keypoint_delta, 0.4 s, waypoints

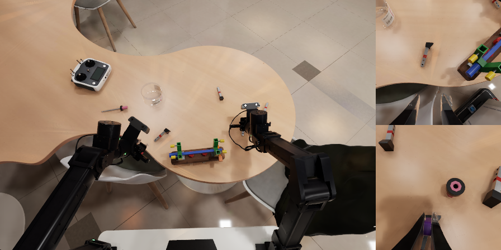R 258 844 481, -2 67 74, 100 0 3, 8. L -172 707 305, 38 79 49, 80 0 -61, 27. Camera 877, -1 88 48, 100 1 0

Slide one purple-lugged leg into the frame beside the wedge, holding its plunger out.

R494452486497490507482493506 L500500500502501498495501504
